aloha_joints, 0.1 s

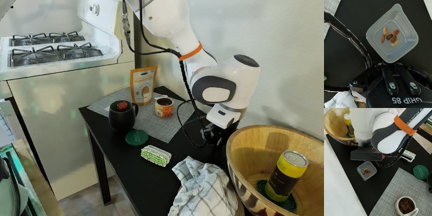R joints -3 46 -19 -101 33 144 90, 617 -230 14, 9 8 -99, 71 -71 1, 20. Camera 95 -437 502, 61 58 -54, 71 -70 5
[-0.059, 0.797, -0.335, -1.770, 0.582, 2.512, 1.569, 0.22]

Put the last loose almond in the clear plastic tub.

[-0.058, 0.790, -0.335, -1.780, 0.581, 2.516, 1.568, 0.00]
